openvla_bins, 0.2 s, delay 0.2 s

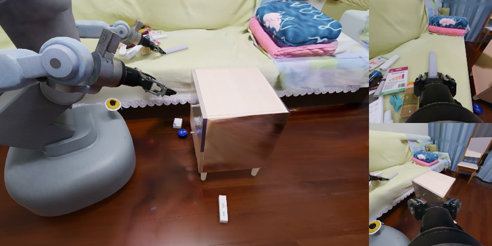R -60 -119 642, 61 3 79, 68 50 -54, 103. L -136 -457 1275, 69 13 71, 49 64 -60, 40. Camera 543, -1 -73 -68

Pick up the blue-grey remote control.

128 128 128 128 128 128 255 127 117 118 128 127 129 0
